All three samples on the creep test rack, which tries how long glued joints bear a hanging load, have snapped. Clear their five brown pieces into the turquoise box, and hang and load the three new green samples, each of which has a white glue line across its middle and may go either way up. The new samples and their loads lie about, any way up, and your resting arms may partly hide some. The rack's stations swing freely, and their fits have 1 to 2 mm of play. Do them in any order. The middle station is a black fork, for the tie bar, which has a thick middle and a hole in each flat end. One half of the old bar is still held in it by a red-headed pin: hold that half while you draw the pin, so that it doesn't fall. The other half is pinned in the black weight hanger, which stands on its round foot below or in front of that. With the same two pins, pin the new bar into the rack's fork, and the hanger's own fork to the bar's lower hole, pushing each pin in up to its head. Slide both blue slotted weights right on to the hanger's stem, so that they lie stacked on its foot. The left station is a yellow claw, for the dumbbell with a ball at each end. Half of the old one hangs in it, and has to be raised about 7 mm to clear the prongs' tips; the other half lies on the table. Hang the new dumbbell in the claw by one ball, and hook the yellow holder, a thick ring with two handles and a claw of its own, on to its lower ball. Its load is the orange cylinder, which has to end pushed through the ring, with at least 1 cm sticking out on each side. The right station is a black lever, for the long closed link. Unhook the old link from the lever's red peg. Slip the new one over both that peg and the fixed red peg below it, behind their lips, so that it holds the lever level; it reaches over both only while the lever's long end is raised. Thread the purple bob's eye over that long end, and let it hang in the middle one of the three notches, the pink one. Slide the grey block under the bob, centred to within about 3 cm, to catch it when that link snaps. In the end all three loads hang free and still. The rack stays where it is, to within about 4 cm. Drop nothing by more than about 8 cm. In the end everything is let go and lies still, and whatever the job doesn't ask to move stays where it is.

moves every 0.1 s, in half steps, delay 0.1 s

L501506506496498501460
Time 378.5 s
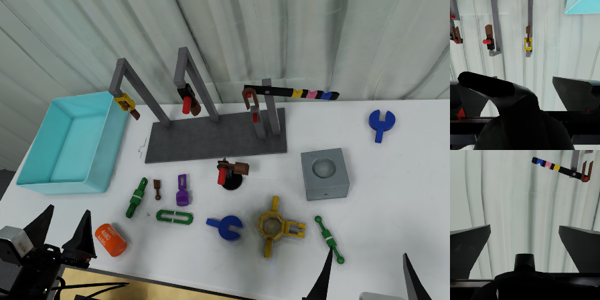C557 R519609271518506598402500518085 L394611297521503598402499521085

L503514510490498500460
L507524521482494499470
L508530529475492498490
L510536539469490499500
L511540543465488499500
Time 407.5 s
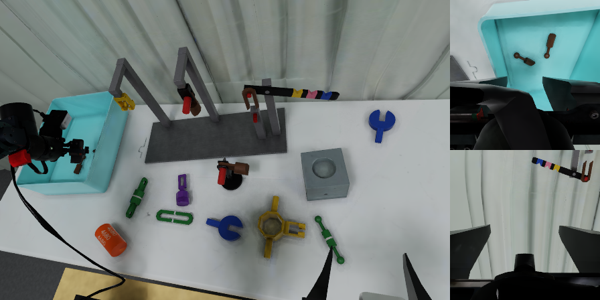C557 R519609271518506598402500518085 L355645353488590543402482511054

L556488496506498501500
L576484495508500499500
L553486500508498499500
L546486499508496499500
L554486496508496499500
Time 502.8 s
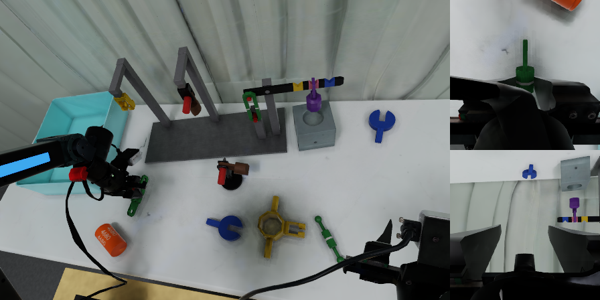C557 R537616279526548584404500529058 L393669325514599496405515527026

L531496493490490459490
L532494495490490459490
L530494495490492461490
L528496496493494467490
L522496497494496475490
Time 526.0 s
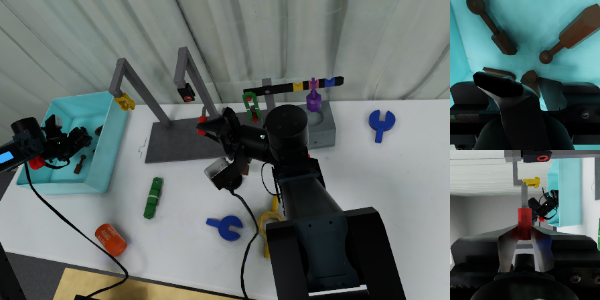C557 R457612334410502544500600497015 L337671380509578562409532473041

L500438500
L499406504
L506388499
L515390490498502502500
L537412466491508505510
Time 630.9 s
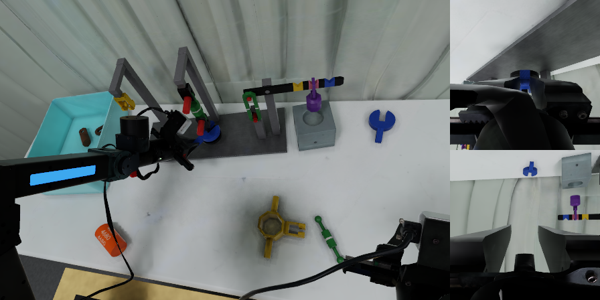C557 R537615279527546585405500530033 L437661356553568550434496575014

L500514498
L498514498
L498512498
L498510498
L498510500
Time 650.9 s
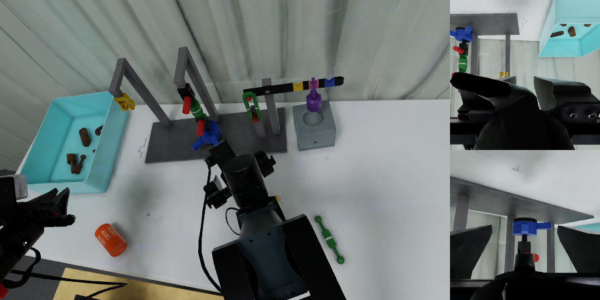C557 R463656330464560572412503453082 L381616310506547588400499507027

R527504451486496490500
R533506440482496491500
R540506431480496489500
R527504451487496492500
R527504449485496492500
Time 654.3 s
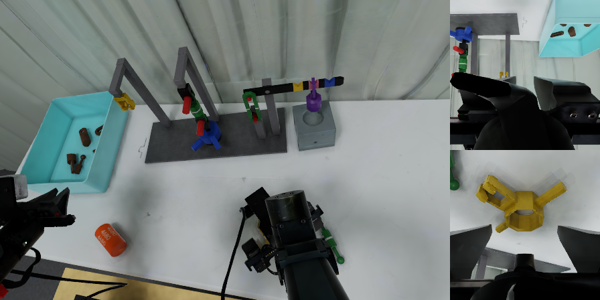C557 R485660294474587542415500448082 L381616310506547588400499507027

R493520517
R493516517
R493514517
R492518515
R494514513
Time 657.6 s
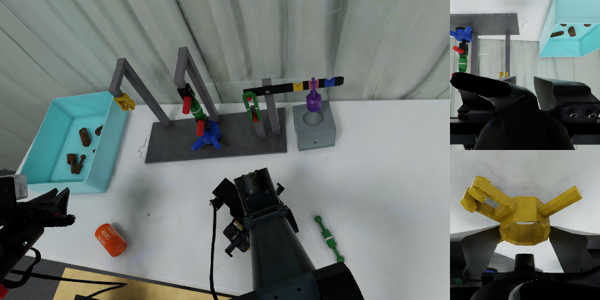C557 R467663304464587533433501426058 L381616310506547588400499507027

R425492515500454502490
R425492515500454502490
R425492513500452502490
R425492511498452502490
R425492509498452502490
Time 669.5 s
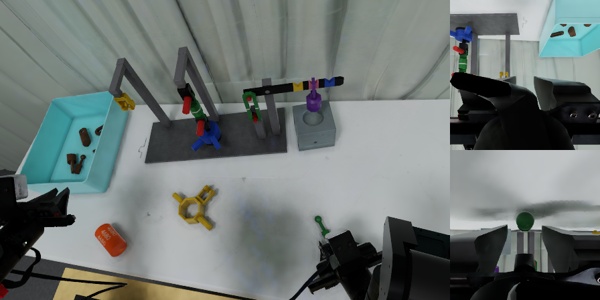C557 R512673290472550582406500467042 L381616310506547588400499507027

R503504506
R502504502
R504504499500502500460
R504502499500502500460
R502500502500500500472
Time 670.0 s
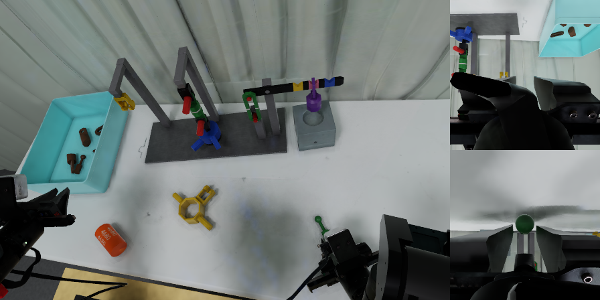C557 R512673290472550582406500467022 L381616310506547588400499507027

R500500500500500498485
R500500500500500498485
R502500500500500500485
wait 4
R498492500
R498484500
R485474510
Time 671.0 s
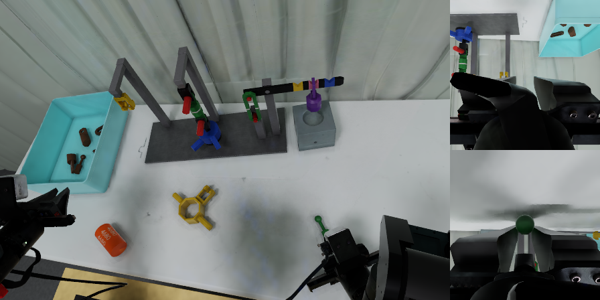C557 R512672291472550582405500467016 L381616310506547588400499507027

R470470519500496500490
R454478529498496500490
R445488537498496500490
R449494536498496500490
R449494538498498502490
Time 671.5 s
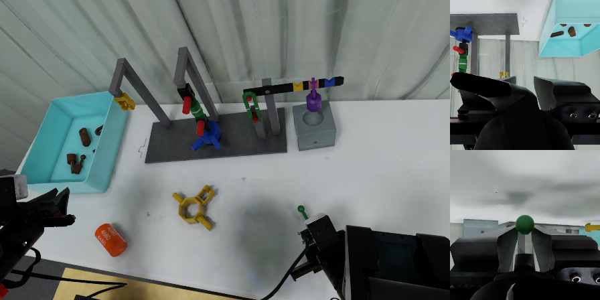C557 R502667296468550580407501462016 L381616310506547588400499507027

R445496541498498502490
R440498544498496500490
R462500530
R462500530500498500490
R453498537500498500490
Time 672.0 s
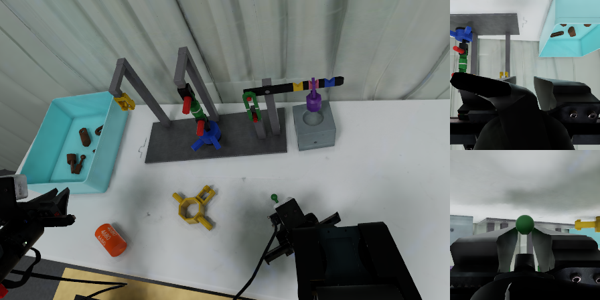C557 R490666305464551578409501458016 L381616310506547588400499507027

R438498546500496500490
R460502528
R467508525498498500490
R466510527
R462508530500498500490
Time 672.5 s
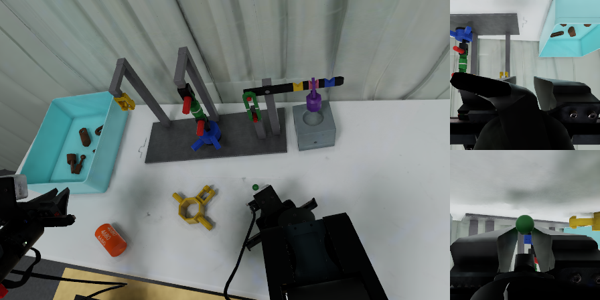C557 R478666313461550577411501454016 L381616310506547588400499507027

R467506523
R484506515
R490510512498502500490
R490514512
R490514512500500500490
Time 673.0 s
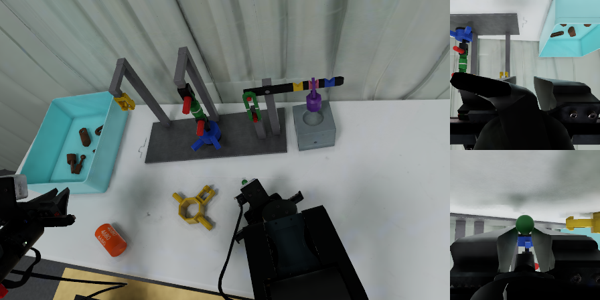C557 R473667316459551576412501452016 L381616310506547588400499507027

R492514511
R492510511
R495510509
R497512509
R501508506
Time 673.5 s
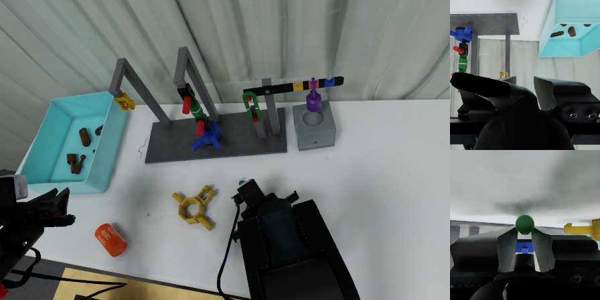C557 R471671318459551575412501452016 L381616310506547588400499507027

R501502506
R501498506
R501500506
R501500506
R501498506
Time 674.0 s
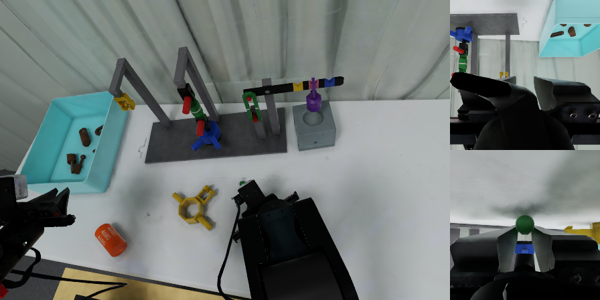C557 R471672318459551575412501452016 L381616310506547588400499507027

R501498504
hold
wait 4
R500502500
R500506500500498502490
R500508500
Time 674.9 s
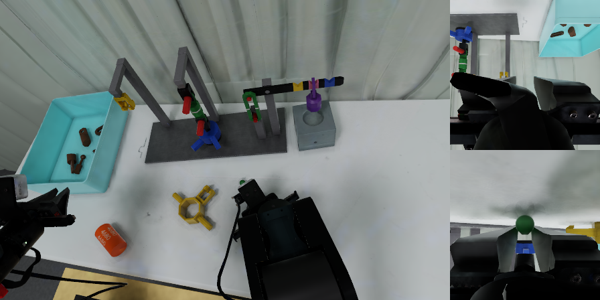C557 R471672318459550576412501452016 L381616310506547588400499507027

R498508500
R496506501
R498504500
R498504498
R500504498
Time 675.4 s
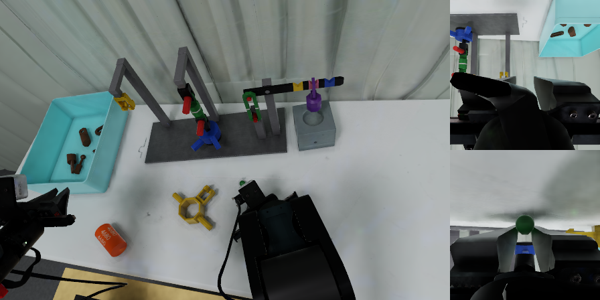C557 R470673319459550576412501452016 L381616310506547588400499507027

hold
R500504498
R499504496
R499504496
R499504496
R499504496
R500502498
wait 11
R500502498500500500515 L510504500496498499515
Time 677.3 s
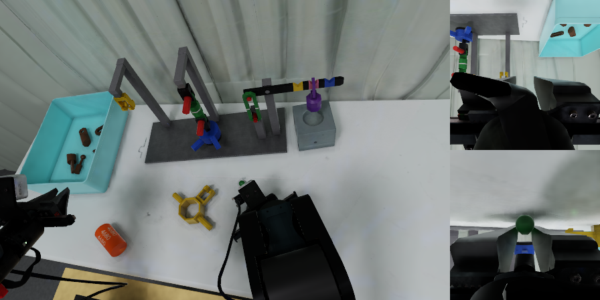C557 R470673319458550576413500451016 L381616310506547588400499507027

R500502498500500500515 L518510501493496497515
R502500498500500500512 L539522504483492496508
R502492500 L555530506477488495500
R505488493 L564534507473486494500
R509482491 L559536505472484492500
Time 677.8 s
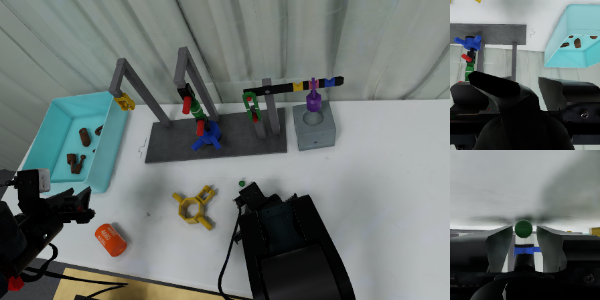C557 R470674317458551575413499451029 L391621311505557582400502505041

R507480493 L551530504477484493500
R513472490506502501500 L551532504477484493500
R520466483506502501500 L557532505475484494500
R520462485508502501500 L553532504477486493500
R528454484508506501500 L553532502475486494500
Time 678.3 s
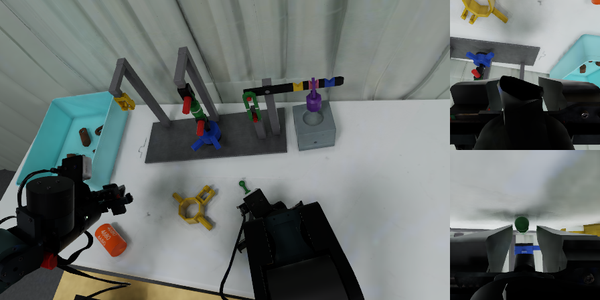C557 R474671311459553574412498452029 L407629313501573568400507494041

R537446480508510501500 L557534503473484496500
R540448484508512501500 L555532502475486496500
R546448485508516501500 L551534500477486497500
R552446482506522499500 L551534500475486498500
R558440483506524499500 L555534500473488496500
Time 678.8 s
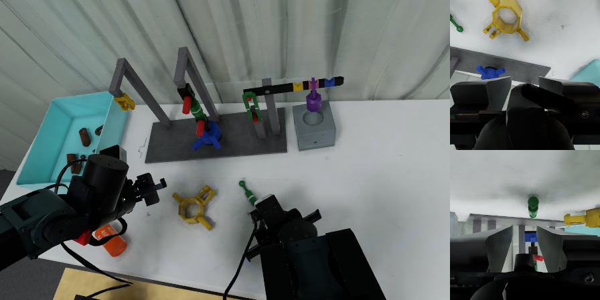C557 R482662305464551578409499459029 L420635315499584555402509484041

R560442483506524499500 L554534498473488496500
R560444481506524501500 L556536498473488496500
R560444481504524501500 L556538498473488496500
R560444481504524499500 L556538496471488496500
R561446479504524499500 L556538496471488496500
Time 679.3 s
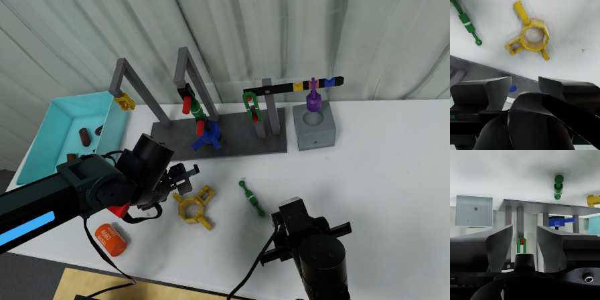C557 R495650299478550584403500475029 L435642317499593538404510473041

R561448477504524499500 L556538494471488498500
R539464488504516499500 L529526494480492501500
R539464488502516500500 L529526492480492501500
R550454482504518499500 L540530496476492500500
R561442477506524499500 L556538496471490498500
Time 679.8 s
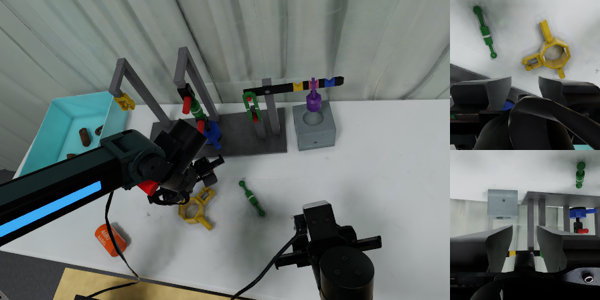C557 R506641294491550586401500489029 L447648318501597522407509465041

R559448475502524500500 L553540492471490498500
R561448475502524500500 L553538490471490498500
R561446475502522500500 L551538490469490499500
R559442475504522499500 L545536491472490500500
R557440475504522499500 L539534488474492502500
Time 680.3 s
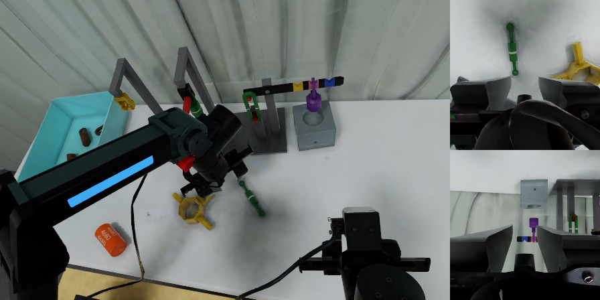C557 R520631287507549587400501508029 L462655320506600504410507457041

R553444478504520499500 L530530487476492504500
R536458486506514499500 L516524487482494503500
R529462490506510499500 L504520487486496504500
R527460492506510499500 L502516490489498506500
R529456494506510497500 L500514490491498505500
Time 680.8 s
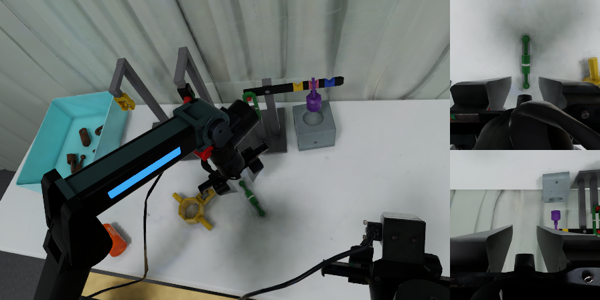C557 R529623281517550585402500520029 L469659320508599494412504453041

R526462496506510497500 L496516486491498505500
R522466497508508497500 L498514488491500505500
R518470497508506497500 L497514490493500505500
R516468500508504497500 L492514489493500505500
R514468500508504497500 L492512489495500505500
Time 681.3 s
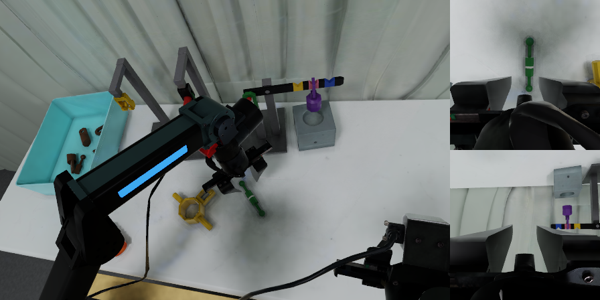C557 R534620279523550584403500526029 L471660320508599491412503452041

R514468500507504495500 L490512489495500505500
R514468500507506495500 L490512489495500505500
R512472502507504495500 L491512491495500505500
R511474504505502495500 L493510493497500505500
R507476505505502495500 L495506495
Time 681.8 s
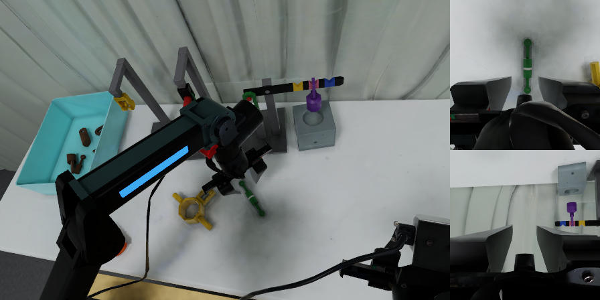C557 R536618278525550583404499529029 L470661319507599489412501452041

R505478505507500495500
R505478505507500495500
R505478505507500495500
R505482505506500497500
R503486504
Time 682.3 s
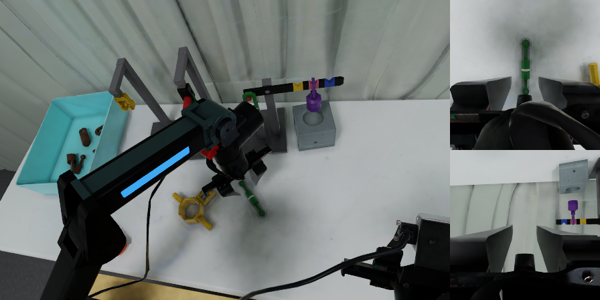C557 R536616278525548584404500529029 L470662319506599489412500452041

R500492502
hold
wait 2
L500504500
L502510500
L504524499
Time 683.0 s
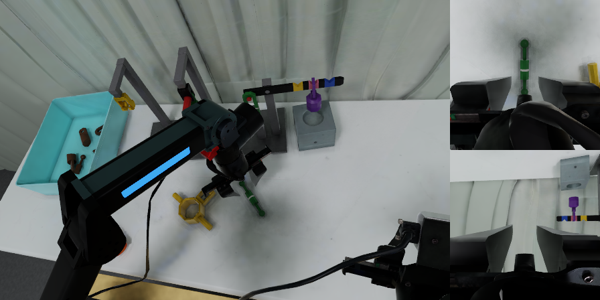C557 R536615279526547584404500529029 L470663318505599488412499452041

L504534499
L502528500
L504526499
L502526500
L502528500
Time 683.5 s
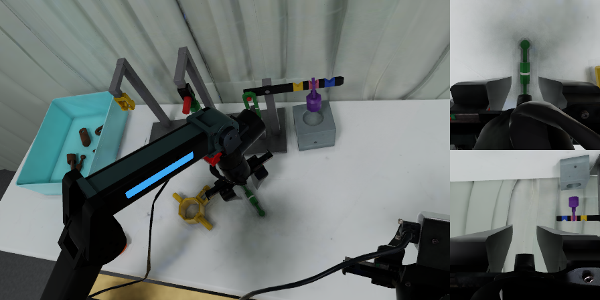C557 R536615279526547585404500529029 L470667318506599489412500452041

L502526500
L502524500498500498500
L502522498
L502520498
L502516498
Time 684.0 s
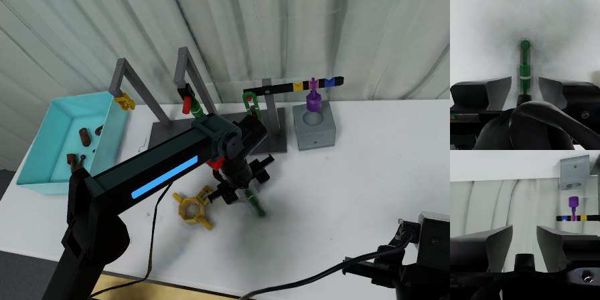C557 R536615279526547585404500529029 L470672318506599489412500452041

L502514498
L502510498
L502508498
L502508498498500498460
L502508498498500498460
